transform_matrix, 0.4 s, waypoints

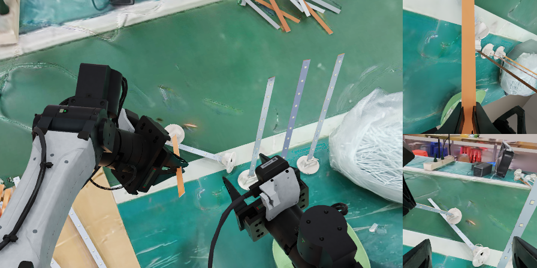R 340 -163 142, 97 22 -11, 23 -97 10, 66. L 392 -68 138, -1 -66 -75, 39 -69 60, 9. Camera 2 4 848, 51 -15 -84, -32 -95 -3
right matrix: 0.079 0.227 0.971 0.340 0.125 -0.968 0.216 -0.163 0.989 0.104 -0.105 0.142; gripper: 0.066
left matrix: 0.919 0.393 -0.013 0.392 0.288 -0.695 -0.659 -0.068 -0.268 0.602 -0.752 0.138; gripper: 0.009

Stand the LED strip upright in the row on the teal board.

right matrix: -0.156 0.693 0.704 0.338 0.242 -0.664 0.707 -0.095 0.958 0.281 -0.064 0.166; gripper: 0.070
left matrix: 0.567 0.815 -0.121 0.351 0.459 -0.434 -0.776 -0.063 -0.685 0.384 -0.620 0.208; gripper: 0.000
